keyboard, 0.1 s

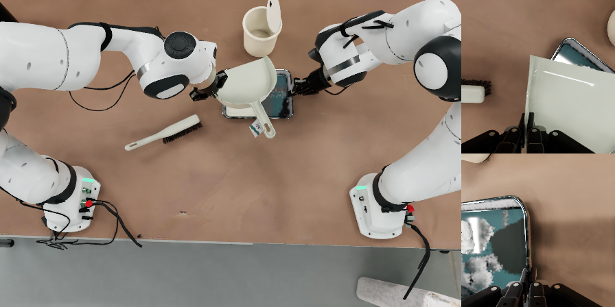R 244 1155 559, -59 81 -1, 81 59 1, 6. L -40 995 479, 19 97 12, 82 -23 53, 6. Camera 1175, 1 96 27, 100 -1 0

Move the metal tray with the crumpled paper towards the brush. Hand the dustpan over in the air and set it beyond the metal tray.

R> r1 z24 L> x5
